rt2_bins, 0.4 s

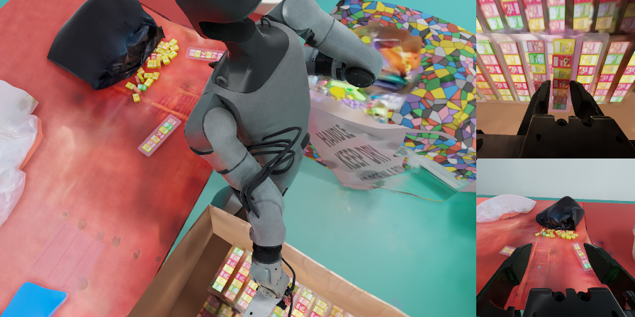R 163 -137 190, 93 17 -31, 17 -98 -3, 82. L -239 265 -41, -3 3 -100, 100 -2 -3, 29. Camera -244 418 1047, 23 -35 -91, -84 -54 0

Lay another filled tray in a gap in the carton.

0 128 128 128 128 128 128 0 130 127 121 130 133 130 206
